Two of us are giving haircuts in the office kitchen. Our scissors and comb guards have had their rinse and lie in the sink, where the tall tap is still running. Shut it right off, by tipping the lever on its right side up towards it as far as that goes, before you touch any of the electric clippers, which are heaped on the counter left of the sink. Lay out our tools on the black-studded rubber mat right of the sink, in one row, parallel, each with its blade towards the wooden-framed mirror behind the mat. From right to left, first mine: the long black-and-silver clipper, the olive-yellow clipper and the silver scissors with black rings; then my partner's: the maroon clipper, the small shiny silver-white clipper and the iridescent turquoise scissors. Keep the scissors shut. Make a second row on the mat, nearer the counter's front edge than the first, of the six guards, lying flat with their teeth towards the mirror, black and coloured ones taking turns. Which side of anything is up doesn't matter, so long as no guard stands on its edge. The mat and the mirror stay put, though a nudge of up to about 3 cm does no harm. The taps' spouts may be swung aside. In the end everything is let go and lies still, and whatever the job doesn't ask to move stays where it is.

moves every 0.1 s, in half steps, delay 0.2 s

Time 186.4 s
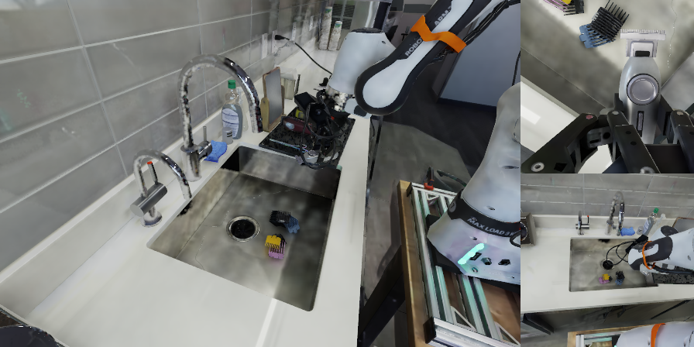C537 R549606414489599507473490596034e623461360

R497500595498524504490
R496500603497528503490
R497502586497520503490
R494502589496520501490
R492502593494522500490
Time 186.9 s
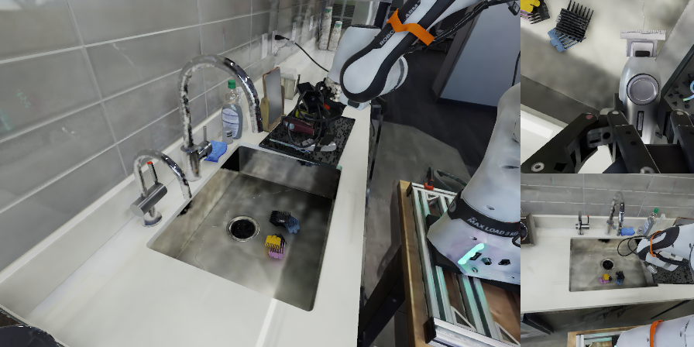C537 R550605429486599508491491599034e618462364

R489500604494526500490
R490500587496518498490
R487500590496518498490
R482502592493520498490
R478500601493524498490
